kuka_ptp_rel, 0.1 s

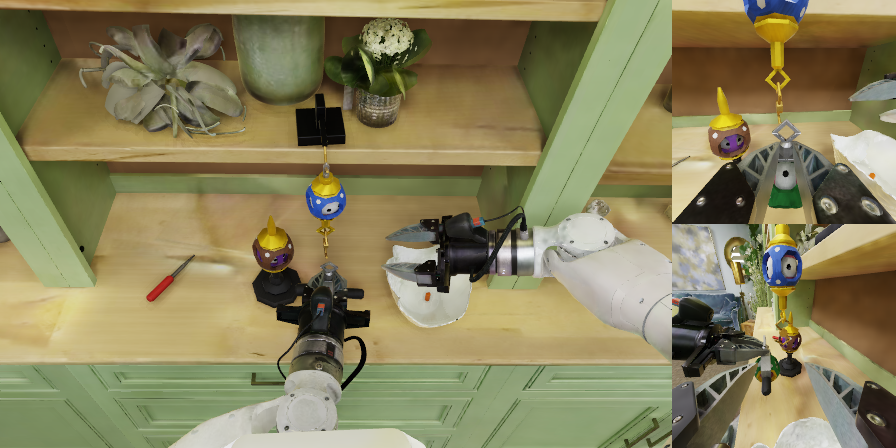R joints 0 -38 -32 -63 91 -22 65, 531 -127 202, 21 94 -26, 98 -22 0, 60. L joints 62 -64 -20 -115 -47 14 69, 510 -17 165, 97 -11 -20, -11 -99 0, 14. Camera 2 2 909, 65 -4 -76, -3 -100 2

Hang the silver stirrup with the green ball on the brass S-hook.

R: GRIP(60.4)
L: PTP_REL {A1 0.08, A2 0.12, A3 -0.01, A4 -0.09, A5 0.06, A6 -0.02, A7 -0.02}
L: GRIP(0.0)
